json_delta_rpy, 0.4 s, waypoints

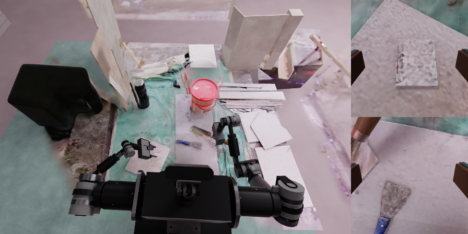R 478 -239 161, 0 0 -100, -98 -21 0, 74. L 396 228 77, 12 -60 -79, -98 -20 0, 74. Camera -108 30 1496, 51 3 -86, 4 -100 -1

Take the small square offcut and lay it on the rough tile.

{"right": {"grip": 1.00}, "left": {"position": {"x": 14.3, "y": -9.4, "z": 24.8}, "rotation": {"roll": -0.1, "pitch": -0.2, "yaw": 0.0}}}
